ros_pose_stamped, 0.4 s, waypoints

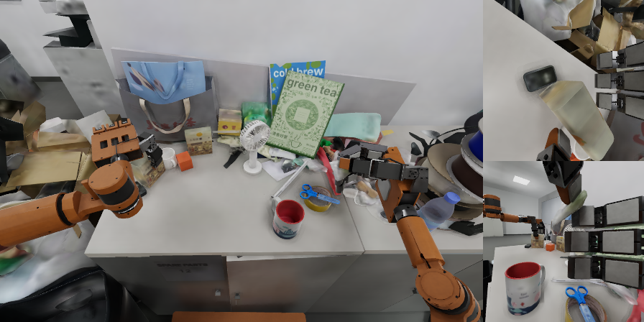R 489 -248 234, 5 100 -3, -59 5 81, 11, tips -134 -61 123, -116 -78 115, -87 -99 113, -67 -125 102. L 620 324 87, -7 -19 -98, 28 94 -20, 76, tips -134 51 135, -169 139 127, -144 167 127, -117 191 115. Base. Head 0 46. Camera 85 1 656, 69 0 -72, 1 -100 1
right_pose: {position: {x: 0.4892, y: -0.2479, z: 0.2341}, orientation: {x: -0.207, y: 0.686, z: 0.658, w: 0.232}}
right_gripper: {position: 0.0109}
right_thumb: {thumb_x: -0.1342, thumb_y: -0.0606, thumb_z: 0.1233}
right_index: {index_x: -0.1156, index_y: -0.0777, index_z: 0.1147}
right_middle: {middle_x: -0.0865, middle_y: -0.0988, middle_z: 0.1132}
right_ring: {ring_x: -0.0672, ring_y: -0.1254, ring_z: 0.1020}
left_pose: {position: {x: 0.6195, y: 0.3245, z: 0.0867}, orientation: {x: -0.144, y: -0.984, z: 0.100, w: 0.019}}
left_gripper: {position: 0.0762}
left_thumb: {thumb_x: -0.1336, thumb_y: 0.0511, thumb_z: 0.1351}
left_index: {index_x: -0.1689, index_y: 0.1387, index_z: 0.1275}
left_middle: {middle_x: -0.1439, middle_y: 0.1666, middle_z: 0.1266}
left_ring: {ring_x: -0.1174, ring_y: 0.1910, ring_z: 0.1149}
base: {forward: 0.0000, left: 0.0000, turn_left: 0.000}
head: {pan: 0.000, tilt: 0.804}

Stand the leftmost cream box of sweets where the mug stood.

right_pose: {position: {x: 0.4893, y: -0.2479, z: 0.2337}, orientation: {x: -0.209, y: 0.687, z: 0.656, w: 0.232}}
right_gripper: {position: 0.0091}
right_thumb: {thumb_x: -0.1341, thumb_y: -0.0608, thumb_z: 0.1231}
right_index: {index_x: -0.1167, index_y: -0.0785, index_z: 0.1145}
right_middle: {middle_x: -0.0871, middle_y: -0.0993, middle_z: 0.1134}
right_ring: {ring_x: -0.0677, ring_y: -0.1259, ring_z: 0.1022}
left_pose: {position: {x: 0.6199, y: 0.3251, z: 0.0763}, orientation: {x: -0.143, y: -0.985, z: 0.099, w: 0.018}}
left_gripper: {position: 0.0540}
left_thumb: {thumb_x: -0.1339, thumb_y: 0.0554, thumb_z: 0.1320}
left_index: {index_x: -0.1491, index_y: 0.1208, index_z: 0.1284}
left_middle: {middle_x: -0.1237, middle_y: 0.1470, middle_z: 0.1278}
left_ring: {ring_x: -0.0981, ring_y: 0.1710, ring_z: 0.1165}
base: {forward: 0.0000, left: 0.0000, turn_left: 0.001}
head: {pan: 0.000, tilt: 0.802}
